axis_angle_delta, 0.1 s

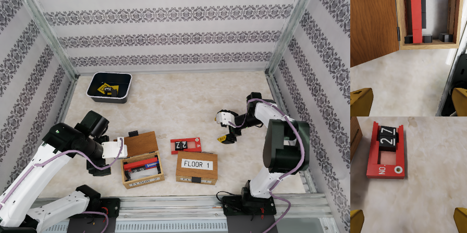R 295 -211 99, 10 75 -66, 98 4 19, 82. L 134 222 186, 17 -12 -98, -97 -17 -15, 73. Camera -167 -41 893, 56 2 -83, -1 -100 -3

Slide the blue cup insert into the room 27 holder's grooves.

right position: -0.8 1.1 -1.0; rotation: 0.12 0.99 -0.09 9.6
left position: 0.4 3.6 0.0; rotation: -0.07 -0.14 -0.99 7.1; gripper: 9.0
